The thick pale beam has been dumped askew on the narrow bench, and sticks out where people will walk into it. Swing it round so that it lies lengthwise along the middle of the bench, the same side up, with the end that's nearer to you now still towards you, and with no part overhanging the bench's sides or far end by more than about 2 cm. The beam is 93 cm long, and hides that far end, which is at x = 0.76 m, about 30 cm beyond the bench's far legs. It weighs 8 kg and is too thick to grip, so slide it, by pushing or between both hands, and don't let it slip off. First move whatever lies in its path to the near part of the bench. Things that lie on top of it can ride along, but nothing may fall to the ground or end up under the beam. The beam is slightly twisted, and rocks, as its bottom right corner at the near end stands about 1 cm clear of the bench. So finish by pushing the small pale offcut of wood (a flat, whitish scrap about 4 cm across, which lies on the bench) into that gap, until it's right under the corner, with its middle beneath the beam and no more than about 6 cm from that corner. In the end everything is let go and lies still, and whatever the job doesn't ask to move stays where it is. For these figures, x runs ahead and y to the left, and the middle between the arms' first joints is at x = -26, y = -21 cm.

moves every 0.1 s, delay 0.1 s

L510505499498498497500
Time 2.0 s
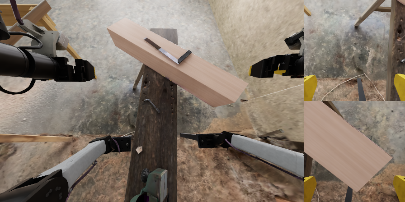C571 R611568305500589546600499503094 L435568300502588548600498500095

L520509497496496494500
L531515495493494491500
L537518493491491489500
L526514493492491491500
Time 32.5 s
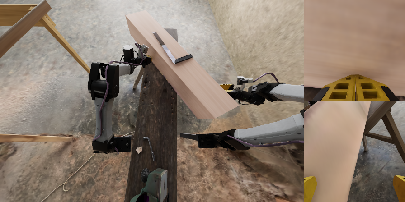C571 R611622313421532552561549562093 L504627380586521547551475418000

R471508470484494506500 L536479495509509498500
R471506471486494505500 L535480494508510498500
R471506471486493505500 L535480494508510497500
R470506471487493505500 L535480494508511497500
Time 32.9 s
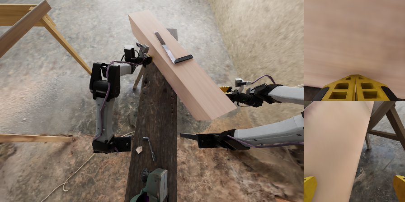C571 R608622309421533551560551561093 L506627381586520546550475417000

R469506470487493506500 L536480494508512497500
R469505469487493506500 L537480493508512497500
R468505469487493506500 L537480492507512497500
R467505469487493506500 L537480492507512497500
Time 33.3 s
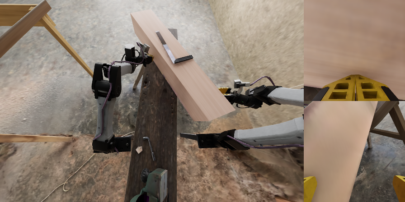C571 R605622306420533550560551562093 L507627382588518543547475415000

R467505469487493506500 L537479492507512497500
R467505469487493506500 L538479491507512497500
R467505469487492506500 L539479491507512497500
R467505469486492507500 L539480490507513497500
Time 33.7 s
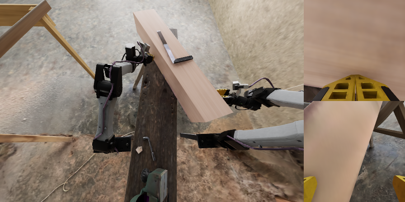C571 R602622303420533549559550563093 L508627384590518541544475414000

R466505468486492507500 L540479490507513497500
R465505468486492507500 L540480490507513497500
R465504468486491507500 L541480489507512497500
R465504468486491507500 L541480489507512498500
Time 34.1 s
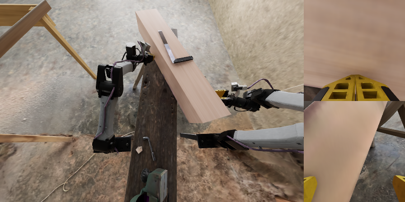C571 R599622301419533548558549565093 L509627385591516538541474412000

R467504469486491507500 L541480488507512498500
R467504468485492507500 L541479488507512498500
R468505469485492508500 L541479487508511498500
R469505470485492508500 L541479487508511498500
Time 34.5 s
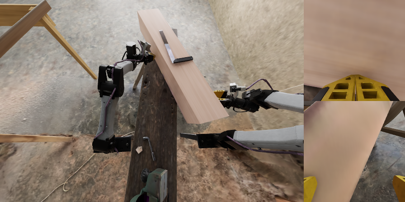C571 R597621300418534547558547567093 L510627385592516535539473412000

R473505474486493508500 L535481488507510498500
R476505478487494507500 L529483489507509498500
R478504481489495507500 L524485490506508498500
R480504483490495506500 L520486491505507498500
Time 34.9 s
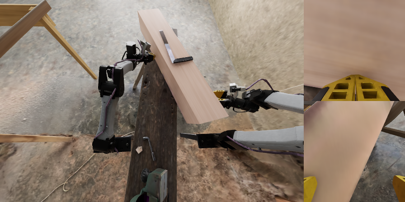C571 R597621300418534547558547567093 L510627385593516534538473411000

R481503485491496506500 L517487491505507498500
R483503486492496505500 L515488492504507498500
R484503488493496505500 L512489492504507498500
R485503489493497505500 L510490493504507498500
R485504489493497505500 L507491494503506498500
R486504491494497505500 L504492495503505499500
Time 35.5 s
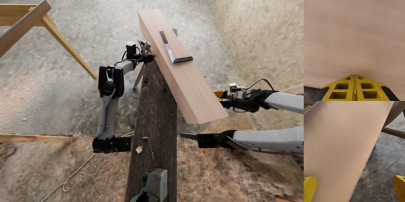C571 R597621300418534547558546567093 L510627384593516532536472411000

R486504491494497505500 L504492497503504499500
R486504491494497505500 L504493498503504499500
R486504491494497505500 L504493498503503499500
R486504491494497505500 L503493499503503499500
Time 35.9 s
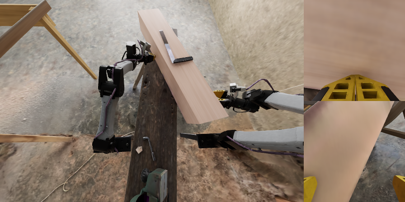C571 R597621300419534547558546567093 L511627384594515531534472410000

R486504491494497505500 L503493499503502499500
R486504490494497505500 L503493499503502499500
R486504490494497505500 L503493500503502500500
R486504490494497505500 L503493500503502500500
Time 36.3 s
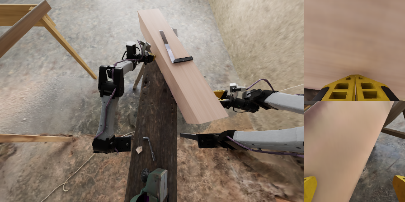C571 R597621300419534547558546567093 L511627383594515530533472410000

R486504490494497505500 L503494500503501500500
R486504490494497505500 L503494500
R486504490494497505500 L502494500
R486504490494497505500 L502494500
R486504490494497505500 L502494500
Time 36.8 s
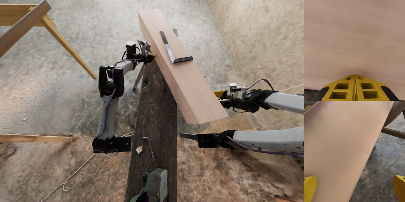C571 R597621300419534547558546567093 L511627383595515529532472410000

R486504490494497505500 L502494500
R486504490493497505500 L502494500
R486504490493497505500 L502495500
R486504490494497505500 L502495500
R486504490494497505500 L502495500
R486504490493497505500 L502495500
R486504490493497505500 L502495501
R486504490493497505500 L502495500
R486504490493497505500 L502496500
R486504490493497505500 L501496500
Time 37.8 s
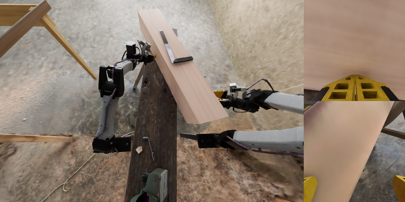C571 R597621300419534547558546567093 L511627383595514529532473409000

R486504490493497505500 L501496501
R486504490493497505500 L501496500
R486504490493497505500 L501496500
R486504490493497505500 L501496500
R486504490493497505500 L501496500
R486504490493497505500 L501496500
R486504490493497505500 L501496500
R486504490493497505500 L501497501
R486504490493497505500 L501497500
R486504490493497505500 L501497500
R486504490494497505500 L501497500
R486504490493497505500 L501497500
R485504483490498507500 L497498499499500500500
R483504476487499508500 L493500497497501500500
R479504471484498509500 L487500495497500499500
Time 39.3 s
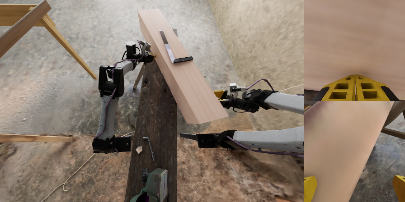C571 R597621300419533548558545568093 L511626383594514530532474409000

R476504468482496510500 L482501493497499499500
R472505466479495511500 L477504492497498499500
R469505462477494512500 L472510493495497500500
R467504461477493512496 L470518495493497500500
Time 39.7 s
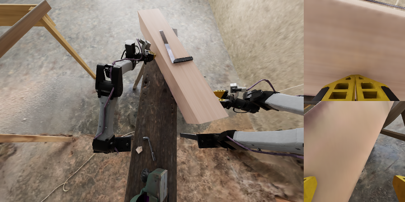C571 R597621300419533548559544568092 L510620380595512530532479408000

R465504459478492512500 L470524496491497500500
R462503458478491511491 L472527499490497500500
R460502457479490511494 L473527501490497500500
R459501457480489510491 L475525502490497500500
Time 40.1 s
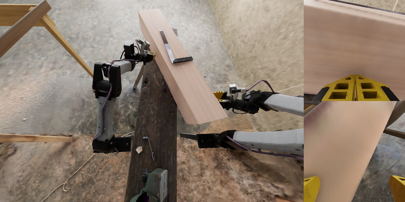C571 R595620298418533548558545568082 L509620379594511531533480408000

R454501453478487511493 L477524501490498501500
R454500454479487511491 L477526501489498501500
R459500457479489511495 L477526501489498501500
R468500463480491509494 L480524500490498501500
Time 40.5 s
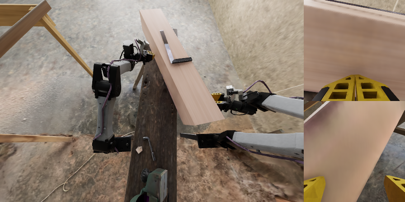C571 R588619293414532540551547572068 L505621380594512532534478409000

R472499467482492508500 L487522499491499500500
R472499467482492508495 L496518497493500500500
R471499467481492509500 L503513497496501500500
R471499467482491509495 L503512497497501500500
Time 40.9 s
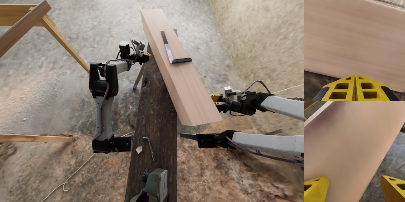C571 R586619292414533539551545573062 L502623381593513533536474410000

R468499464480490510500 L503511498
R468498464481490509495 L503510499
R470497466482490509500 L502510499
R472497467483491509495 L502508499
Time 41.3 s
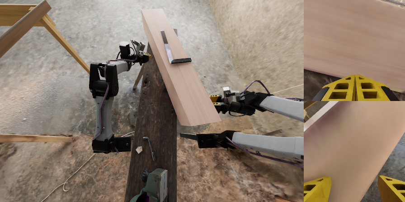C571 R584618290413533535547545576055 L502624380594514532535472411000

R472497468483492509500 L502504500
R469497465481490509495
R469496465482490509500 L500498501
R472495467482491509495 L499498501
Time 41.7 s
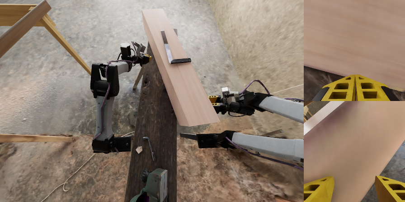C571 R581618289411534532544543579048 L503626380594514532535471411000

R474496468482492509500 L499498501
R470494465482489510492 L499498501
R468493465484488509494 L499498501
R500500500500500500500 L500500500
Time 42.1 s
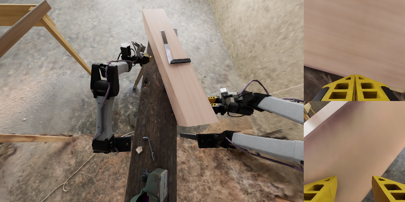C571 R580618287411534529542542580039 L503626380594514532535471411000

R500500500500500500500
R505500502
R505499503498501502500
R505499504498501502500
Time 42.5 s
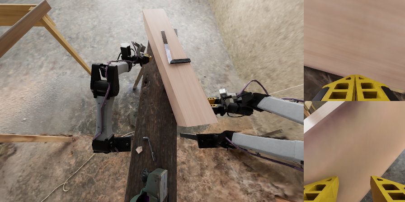C571 R579619286411535528541541581038 L503626380594514532535471411000

R504499505
R504498505
R504499505
R504499505498502502500
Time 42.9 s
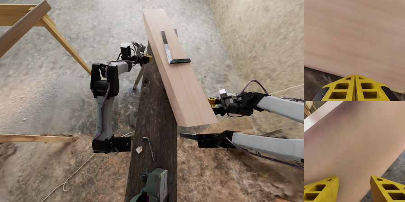C571 R580619287410535527541542581038 L503626380594514532535472411000

R503499504
R502498503
R500498502
hold
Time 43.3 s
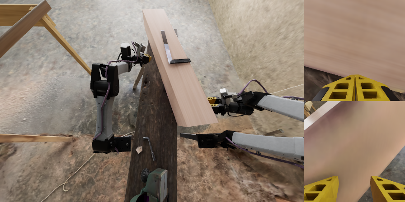C571 R581619287410535528541542581038 L503626380594514532535472411000

hold
hold
R502497499500499495481
R504495498500497490481
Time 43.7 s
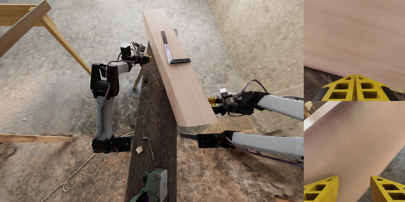C571 R581618287410535528542543580030 L503626380594514532535472411000

R504493495500493484470
R502493492500489480480
R499495488498486478494
R497497485497484477500
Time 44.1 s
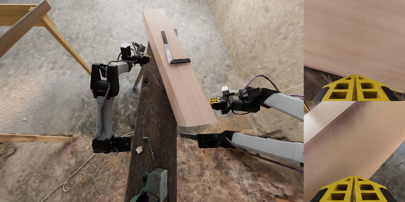C571 R582615288415547523541534584000 L503626380594514532535472411000

R497498484497483477500
R497498485498483477500
R498501487499487483500
R499502489499492488500
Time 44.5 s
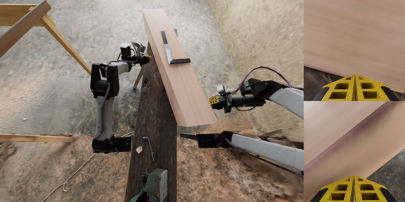C571 R580613285422563508532528590000 L503626380594514532535472411000

R500503492499495493500
R499502494500496495500
R497499494499497498500
R496497493499498500500
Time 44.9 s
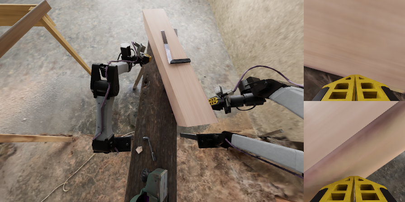C571 R579614283424565504531530590000 L503626380594514532535472411000

R491493488496498504500
R486489484494498507500
R481485481492498511500
R479482479490499513500
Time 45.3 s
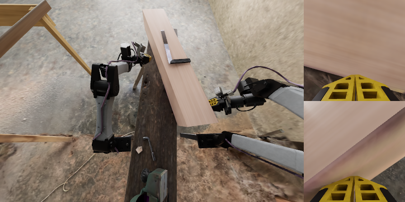C571 R578613282423563501529534589000 L503626380594514532535472411000

R478481478490499514500
R475478475489498515500
R474479475490497515500
R473479475491497515500
R471479475492495515500
R469478474493494515500
R468479474494493515500
